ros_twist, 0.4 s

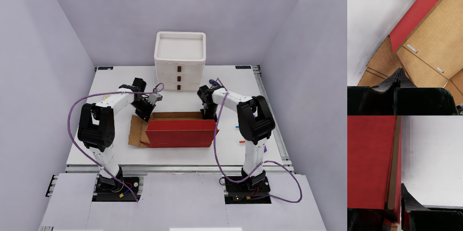R 278 -149 20, -14 1 -99, 0 -100 -1, 8. L 332 179 45, 6 -36 -93, -71 -67 21, 0. Camera -117 27 853, 51 1 -86, 0 -100 -2

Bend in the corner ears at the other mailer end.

right_twist: {linear: {x: 0.000, y: 0.000, z: 0.000}, angular: {x: 0.00, y: 0.00, z: 0.00}}
right_gripper: {position: 0.000}
left_twist: {linear: {x: -0.039, y: 0.030, z: 0.101}, angular: {x: 0.00, y: 0.00, z: 0.00}}
left_gripper: {position: 0.000}
